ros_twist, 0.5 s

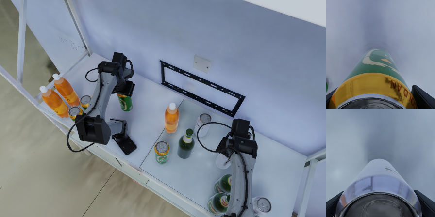R 309 -115 178, 29 5 -96, 28 -96 3, 66. L 131 424 179, 17 15 -97, 58 -81 -2, 66. Camera -83 -144 1029, 31 38 -87, 78 -63 0

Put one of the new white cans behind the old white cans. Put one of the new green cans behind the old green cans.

right_twist: {linear: {x: 0.043, y: -0.124, z: 0.001}, angular: {x: -0.01, y: 0.00, z: -0.01}}
right_gripper: {position: 0.026}
left_twist: {linear: {x: -0.041, y: 0.068, z: 0.011}, angular: {x: 0.05, y: -0.03, z: -0.06}}
left_gripper: {position: 0.025}
